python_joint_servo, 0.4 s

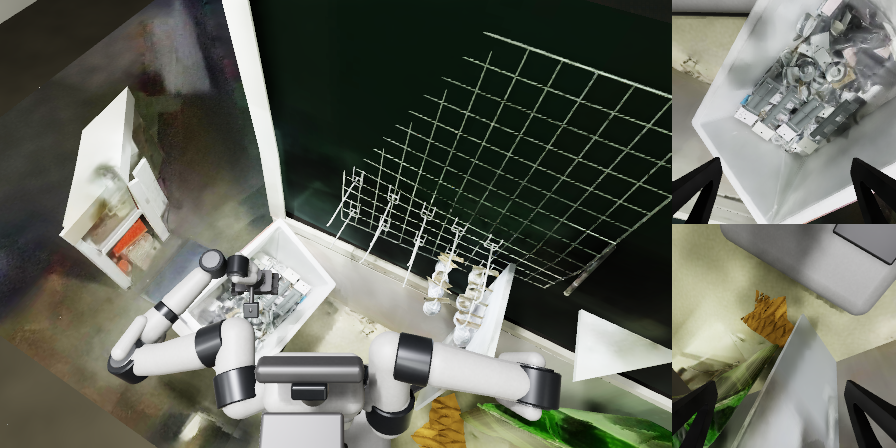R joints -60 94 -117 -142 -40 24 -57, 72 -232 576, -28 -8 -96, 84 46 -28, 89. L joints -4 74 -5 -141 -24 -51 -92, 315 202 650, 2 4 -100, -3 100 4, 89. Camera -126 -45 1822, 50 1 -86, 1 -100 0
right.servo_j([-1.039, 1.648, -2.040, -2.480, -0.706, 0.411, -0.997])
right.gripper.move(0.089)
left.servo_j([-0.072, 1.293, -0.092, -2.454, -0.427, -0.893, -1.613])
left.gripper.move(0.089)

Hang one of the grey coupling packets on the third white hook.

right.servo_j([-1.052, 1.683, -2.143, -2.485, -0.666, 0.459, -1.022])
